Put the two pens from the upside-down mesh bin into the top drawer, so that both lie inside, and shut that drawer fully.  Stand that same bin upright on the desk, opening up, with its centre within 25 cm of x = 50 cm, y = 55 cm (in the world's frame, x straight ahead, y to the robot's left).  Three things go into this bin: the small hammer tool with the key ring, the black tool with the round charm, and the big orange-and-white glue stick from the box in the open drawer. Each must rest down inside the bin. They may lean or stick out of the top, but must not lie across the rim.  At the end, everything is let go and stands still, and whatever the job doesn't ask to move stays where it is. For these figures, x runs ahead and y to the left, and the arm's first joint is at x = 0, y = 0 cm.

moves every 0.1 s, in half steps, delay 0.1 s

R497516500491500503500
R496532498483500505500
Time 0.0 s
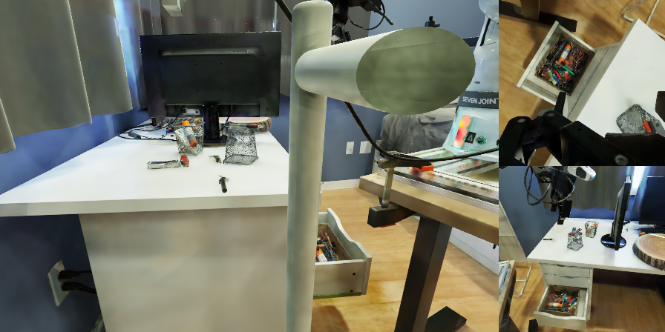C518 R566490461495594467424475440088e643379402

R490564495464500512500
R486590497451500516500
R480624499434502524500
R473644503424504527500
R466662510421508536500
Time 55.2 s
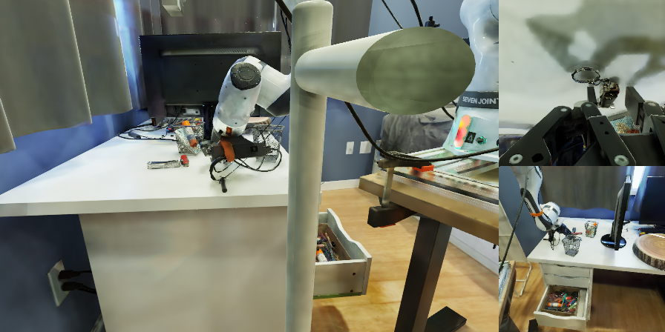C518 R477563454473571565407500462036e568427413

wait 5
R503498500501500499464
R503498500501500499464
R503498500501500499468
R503498500501500499477
R503498500501500499486
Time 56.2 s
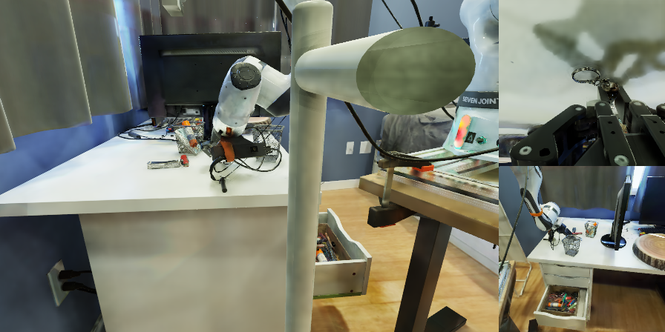C518 R477563454473571565408500462014e568427413

R504498502501500499486
R504484502501500499486
R504470502
R507436502490500493490
R511406500479498487490
R521372499462498478490
R530348497448496472490
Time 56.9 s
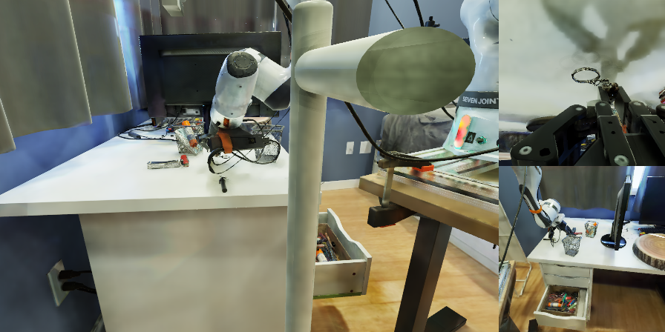C518 R476557454475574562408501462014e571423415

R538332497437494468490
R541326494433490467490
R577348497427488464490
R606374496423486462490
R639428498425486464490
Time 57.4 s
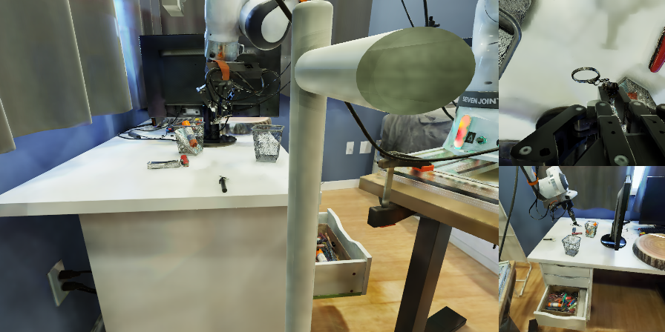C518 R480528456492596528408504460014e587406429

R656468502429486468490
R651496500437488474490
R642506496441490478490
R618502491451490483490
R595492487457492486490
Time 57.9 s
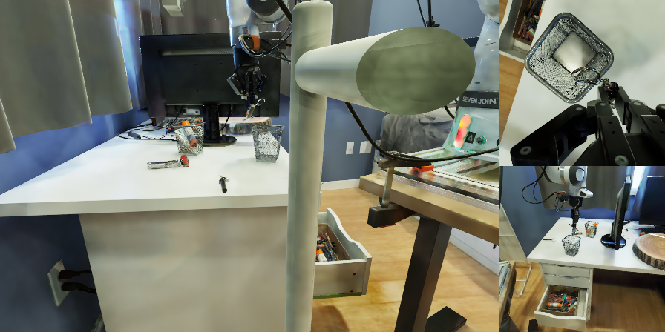C518 R506524461510599489411504454014e600400440

R570486484466494491490
R550484483472496494490
R527484480480496497490
R513484479486498500490e506494495
R505484479487498501490
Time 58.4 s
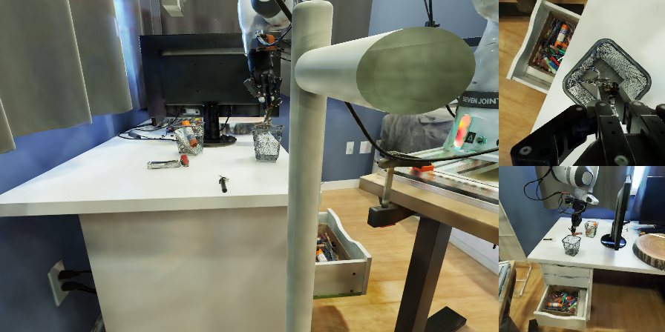C518 R518524462517595474413503451014e604400444

R503484480490498501490
R505486485492498500490
R503486486493498501490
R502486490
R502488496
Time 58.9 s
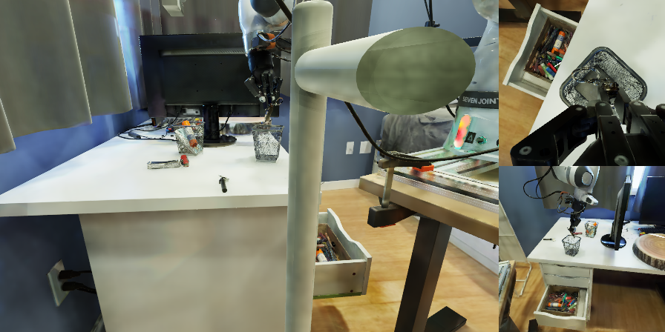C518 R519524460517594471413500451014e604400443

R501490499
R503494500
hold
hold
R501504499
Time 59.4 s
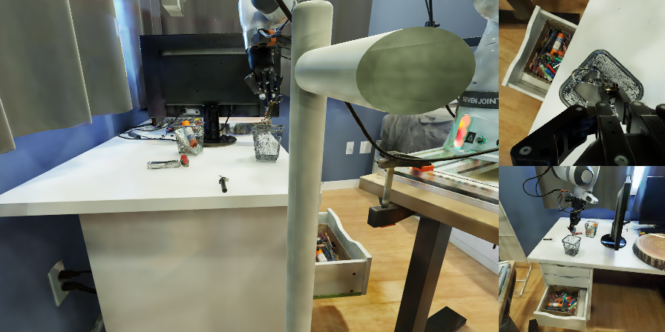C518 R519522460517594470413500450014e604399443

R501504499
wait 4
R497516500
R496532498
R492554497500498500490
R487570498501496501490
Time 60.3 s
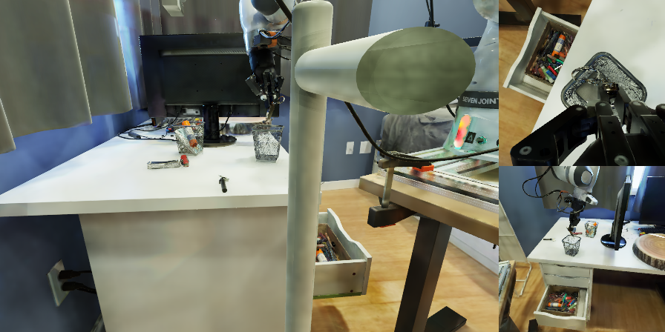C518 R520523459518594470413500450014e604399443

R484580498
R486582502
R486574505
R487566510
R487558510
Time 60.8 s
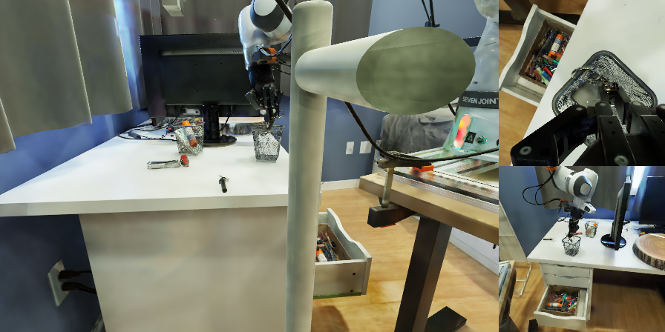C518 R519535457518593469414500450014e600404446

R486554511
R486548511
R486546511
R486540511
R484536509
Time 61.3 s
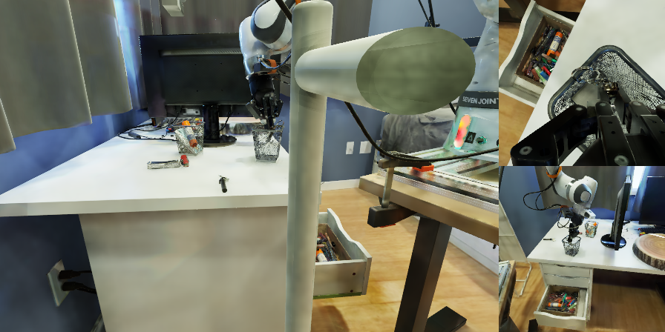C518 R520542457518593469414500449014e598407448

R484528509
R483522511
R483518511
R483516511
R483514511
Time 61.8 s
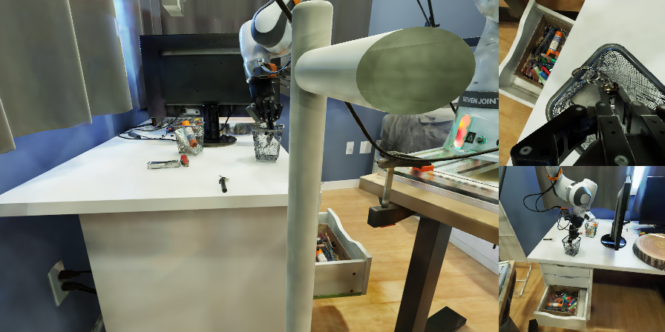C518 R520544457518593469414500449014e597408449

R483514511
R484514509
R487510507
R491506503
R494502500
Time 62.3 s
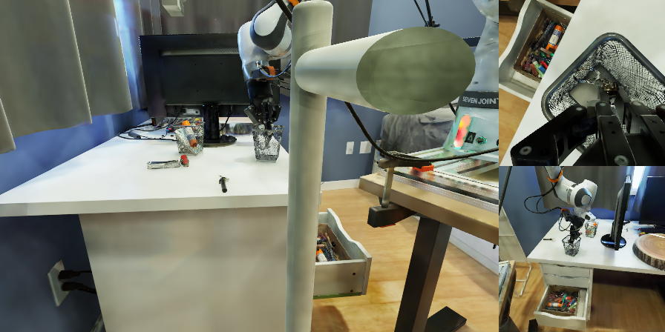C518 R518546458518594471414500448014e597409449

hold
R500496497
R503496497
R503496497
R503496497
R504496499
R504496499
R506496500
R506496500
R506496500500498500514
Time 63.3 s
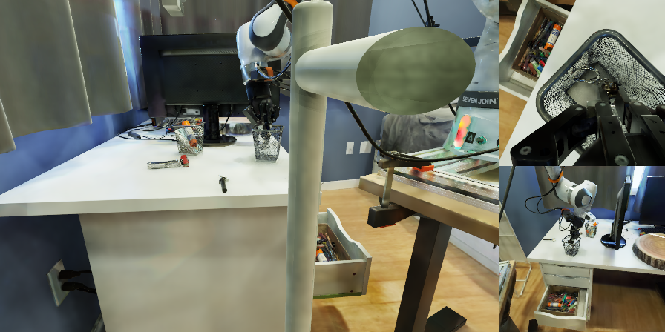C518 R517546458517594471414500449014e596410450

R506496500500498500511
R506496500500498500511
R506496500
R506486500
R506476497
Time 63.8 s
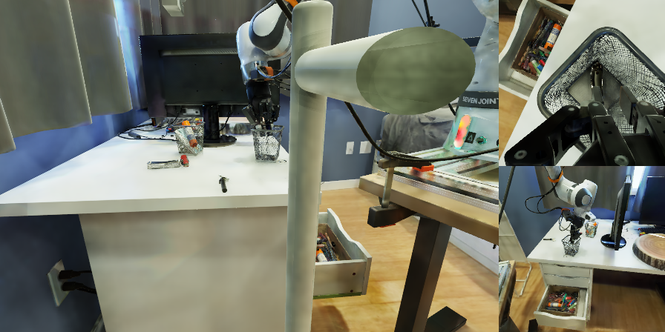C518 R517546459517594471414500449025e596410450

R506448497
R509424495
R493420457516502493500
R477426420530506491500
R460448373548510490500
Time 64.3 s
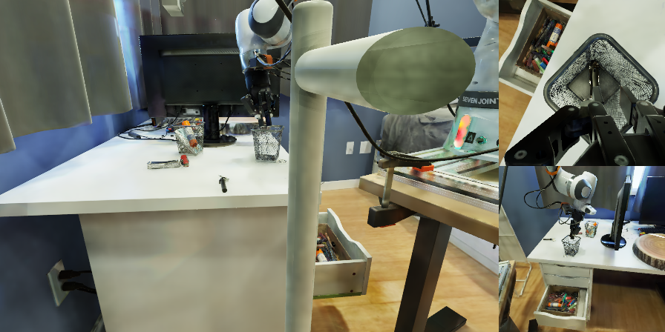C518 R516536458517595474414502449025e598405445

R448466343561510492500
R440480334566514501500
R435488341566516512500
R434494354562520524500
R432500364557520531500
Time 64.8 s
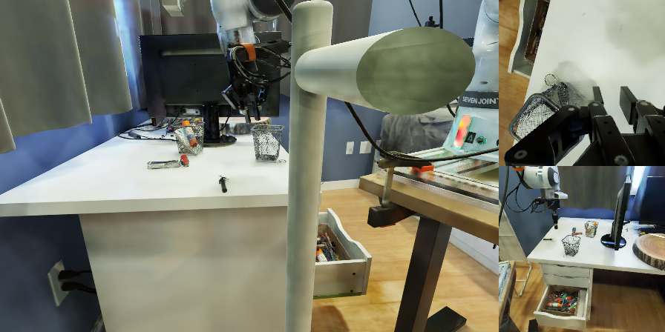C518 R504529427519598510411521460025e592399426

R438532382548522537500
R442560395541522538500
R450586415533522535500
R455604429526520530500
R456600445521518525500
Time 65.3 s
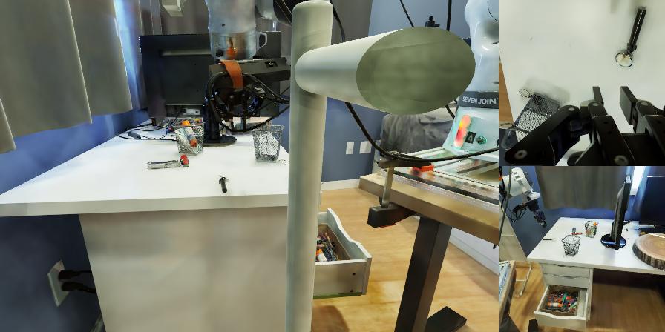C518 R496534404501592540403511477025e586402409

R455590455516514520500
R454572463512512516500
R457558472510508513500e460554452
R465540483505506509500e473540462
R472526491504502504500
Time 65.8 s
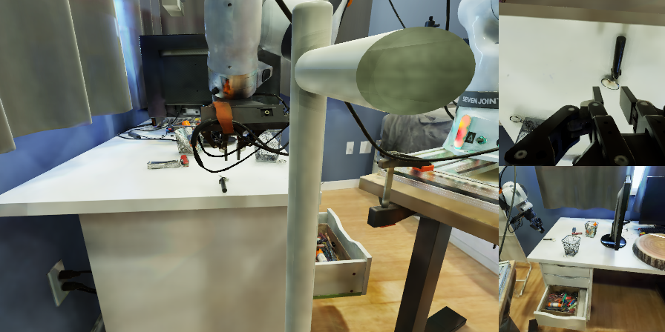C518 R492546397495587549401502486025e578410401

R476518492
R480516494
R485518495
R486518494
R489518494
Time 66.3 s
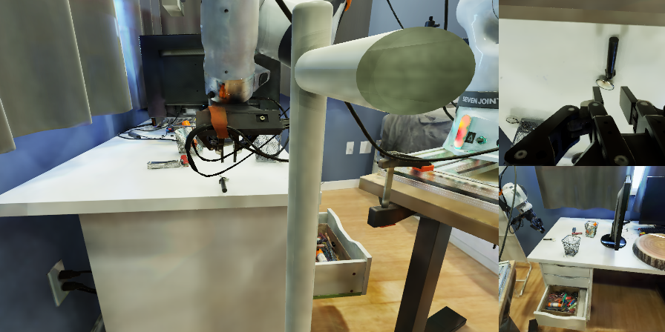C518 R490547397494586550401501486025e577412399

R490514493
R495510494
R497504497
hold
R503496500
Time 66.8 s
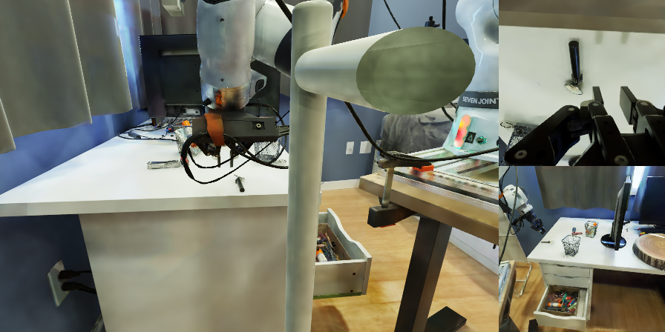C518 R489550396493586550401501486025e575414398

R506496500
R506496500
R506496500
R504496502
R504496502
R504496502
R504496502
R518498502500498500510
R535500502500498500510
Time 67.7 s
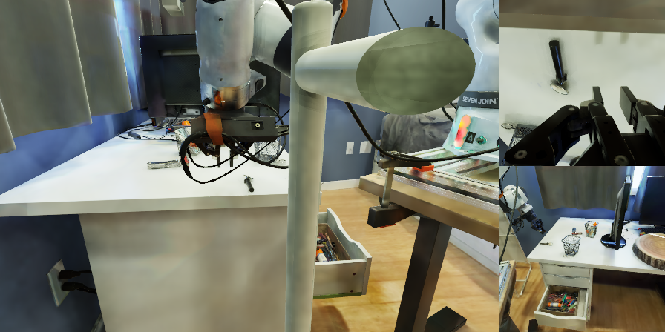C518 R489550396494587550401501487026e575414398

R554502504500498500507
R568504508
R570504511
R570504511501498504500
R556512510503498506500
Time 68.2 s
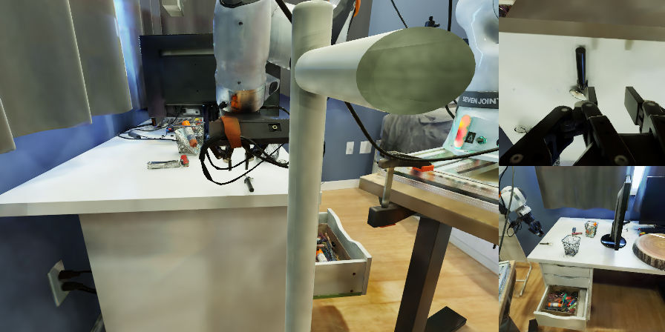C518 R497552396495587548401503486035e577411398

R545520510503498506500
R529528508503498506500
R514534506503498506500
R506536503504498504500
R499540501504500504500
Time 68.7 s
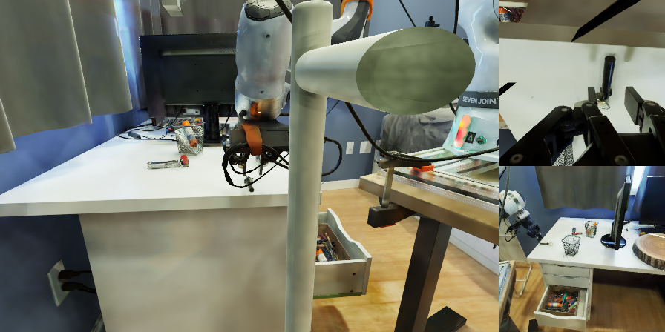C518 R504556397495588548401502485035e579409398

R497542500504500504500
R492540500503500506500
R486536500503498506500
R483532500503498506500
R482528498504498507500
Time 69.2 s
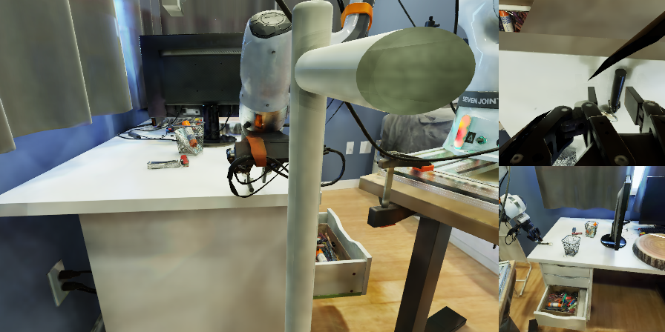C518 R506561397495587548401503485035e577412398

R482524498504500507500
R482520498504500507500
R482516498503500506500
R483514500503498506500
R483512500503498506500
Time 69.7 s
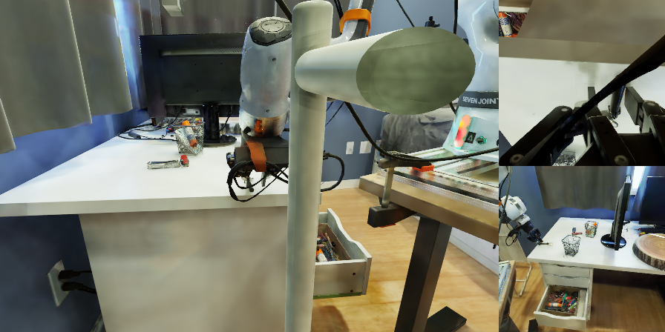C518 R506563397495587548401503485035e576413397

R484512498503498506500
R487512498
R492510500
R494506500
hold
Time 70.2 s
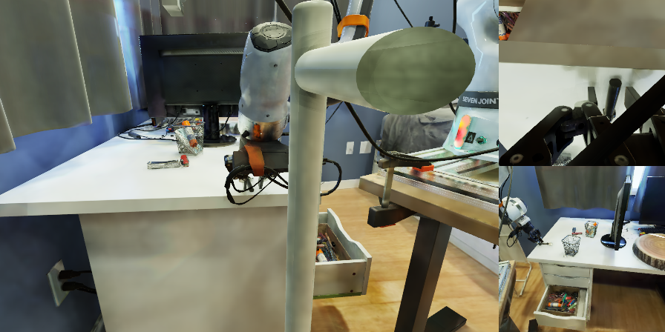C518 R504564397493587549401500485035e575415397

hold
R500496500
R503496500
R503496500
R503496500
R503496500
R503496500
R503496500
R503496500
R503496500500500500466
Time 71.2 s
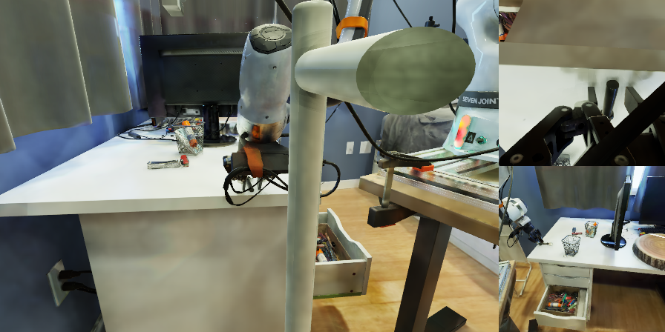C518 R504564397492587549401500485035e575415397

R503496500500500500466
R503496500500500500469
R503496500500500500479
R504496502500500500488
R504498502500500500491
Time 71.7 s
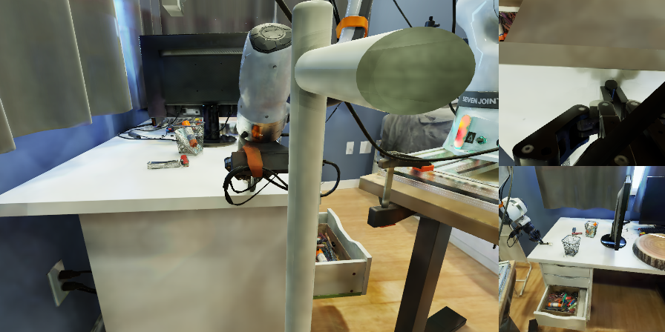C518 R504564397492587549401500485010e575415397

R504484502501500499491
R504472502500500500491
R507442504493498496491
R510416507488496490491
R514380512474492481491
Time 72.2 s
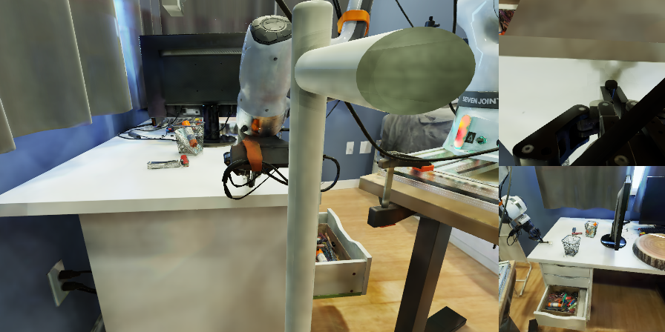C518 R503560397491587549401499484010e577412398

R516354517464490476491
R519332523456486473491
R523322528453482473491
R533330543450480473491
R541342555447478473491
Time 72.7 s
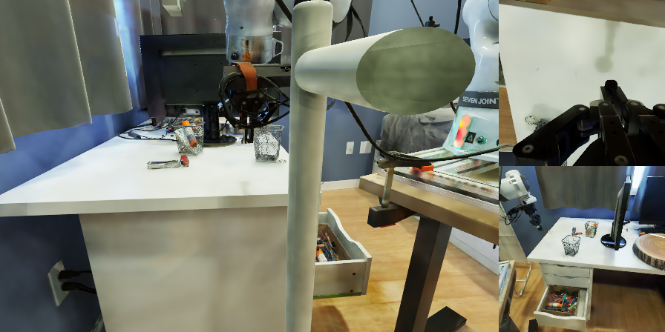C518 R502533400500596526403507478009e591397409

R551390589446476474491
R557434619443474477491
R561476638443476477491
R559500645443478480491
R548508633442480483491
